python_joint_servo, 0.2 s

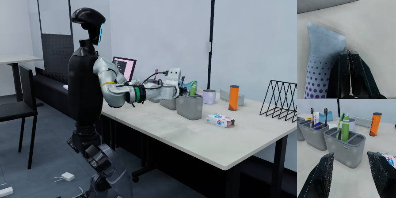R joints 21 -63 -32 -7 63 12 40, 276 -286 174, 88 46 -15, 46 -89 -2, 45. L joints -39 50 -24 7 -54 57 -2, 358 178 12, 55 -23 -80, -37 -93 1, 0. Camera -510 -1138 450, 56 78 -27, 81 -59 -1
right.servo_j([0.372, -1.095, -0.551, -0.121, 1.103, 0.204, 0.706])
right.gripper.move(0.045)
left.servo_j([-0.684, 0.871, -0.423, 0.124, -0.936, 1.000, -0.031])
left.gripper.move(0.000)

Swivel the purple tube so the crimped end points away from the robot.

left.servo_j([-0.724, 0.821, -0.361, 0.243, -0.953, 1.018, 0.067])
